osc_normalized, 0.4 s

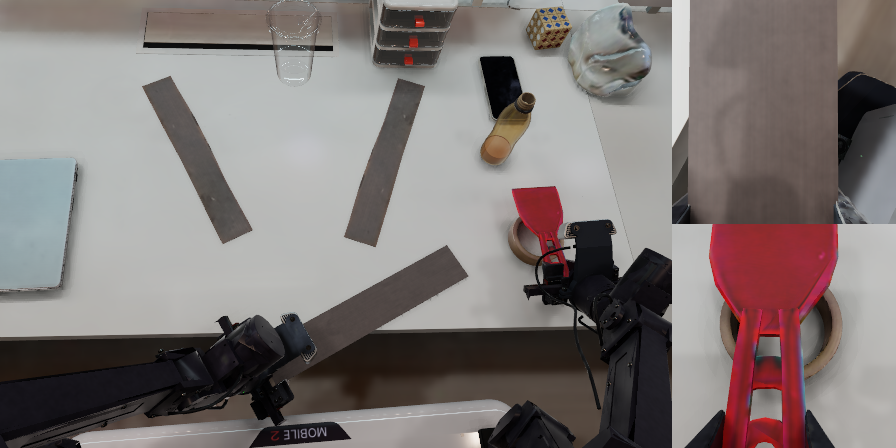R 258 -420 76, 68 -2 -74, 2 -100 4, 36. L 149 34 -1, 22 -39 -89, -89 -45 -2, 64. Camera -3 10 859, 41 -10 -91, -8 -99 7

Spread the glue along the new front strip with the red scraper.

[-0.045, 0.349, 0.095, -0.207, 0.131, 0.602, 0.53, -0.001, 0.002, 0.000, 0.000, 0.000, 0.000, -0.15]
